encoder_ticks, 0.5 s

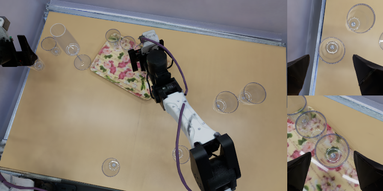R joints 32 139 105 14 3 0, 574 45 82, 81 46 -36, 49 -87 0, 79. L joints 24 111 88 -24 10 11, 470 489 119, 67 12 -73, 17 -99 0, 82. Camera 234 -11 757, 24 4 -97, 16 -99 0
2410,3624,3237,2209,2078,2049,79,2317,3307,3049,1775,2166,2173,82

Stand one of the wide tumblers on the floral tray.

2381,3415,2982,2284,2089,2054,79,2317,3307,3049,1775,2166,2173,83
